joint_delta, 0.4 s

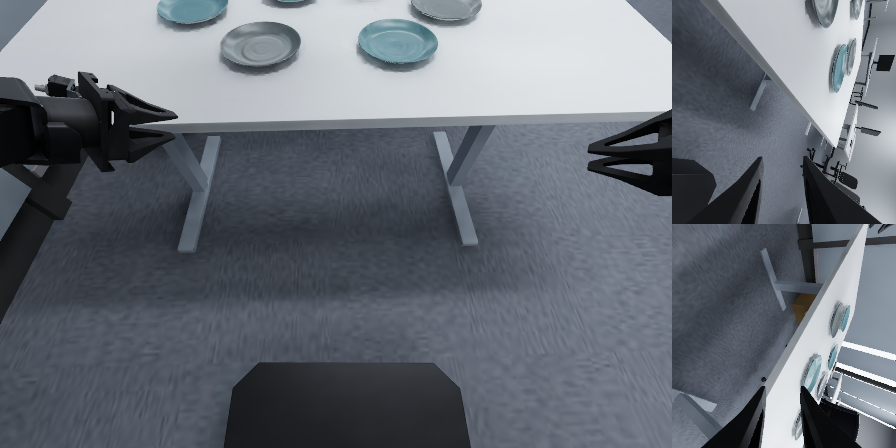R joints -16 81 27 -112 33 20 -36, 479 -302 123, 43 72 -55, 25 49 83, 26. L joints 21 -52 -12 111 131 52 -31, 559 273 102, 59 -59 -55, 37 -40 84, 30. Torso joints 131. Base. Camera 219 27 404, 50 0 -86, 0 -100 0

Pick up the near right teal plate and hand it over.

R514483509511511488502499 L490487476488519468523499 T494 B500500500
